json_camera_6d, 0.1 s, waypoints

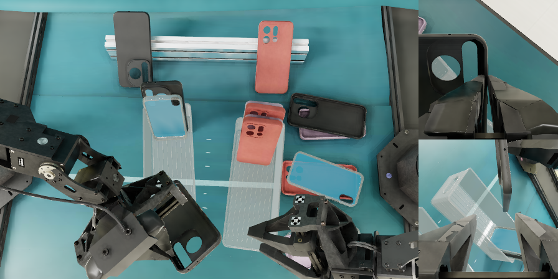R 75 138 496, -84 11 53, -44 -72 -54, 34. L -64 160 530, 49 69 54, -76 63 -12, 2. Camera 790, -2 -28 -96
{"right": {"position": [0.075, 0.138, 0.496], "rotation": [-0.320, 0.688, -0.652, -0.438, -0.717, -0.542], "gripper": 0.034}, "left": {"position": [-0.064, 0.160, 0.530], "rotation": [0.424, 0.356, -0.832, -0.764, 0.634, -0.118], "gripper": 0.002}}

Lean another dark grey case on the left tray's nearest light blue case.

{"right": {"position": [0.072, 0.140, 0.484], "rotation": [-0.297, 0.698, -0.652, -0.434, -0.707, -0.559], "gripper": 0.034}, "left": {"position": [-0.053, 0.165, 0.536], "rotation": [0.427, 0.373, -0.824, -0.779, 0.614, -0.126], "gripper": 0.000}}
